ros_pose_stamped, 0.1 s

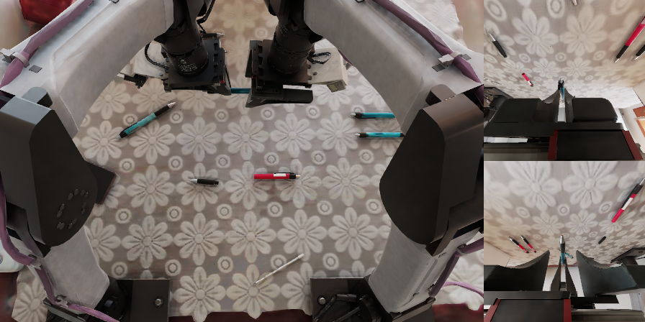R 369 -26 102, -1 12 -99, -100 0 1, 59. L 369 30 101, -2 -11 -99, 100 1 -2, 9. Camera 85 -1 609, 28 -1 -96, -1 -100 0
right_pose: {position: {x: 0.3693, y: -0.0261, z: 0.1022}, orientation: {x: -0.704, y: 0.708, z: 0.046, w: 0.037}}
right_gripper: {position: 0.0589}
left_pose: {position: {x: 0.3688, y: 0.0296, z: 0.1012}, orientation: {x: 0.703, y: 0.709, z: -0.046, w: 0.034}}
left_gripper: {position: 0.0087}

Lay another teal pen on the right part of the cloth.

right_pose: {position: {x: 0.3677, y: -0.0271, z: 0.1001}, orientation: {x: -0.703, y: 0.709, z: 0.047, w: 0.034}}
right_gripper: {position: 0.0602}
left_pose: {position: {x: 0.3680, y: 0.0290, z: 0.1031}, orientation: {x: 0.705, y: 0.706, z: -0.049, w: 0.038}}
left_gripper: {position: 0.0000}
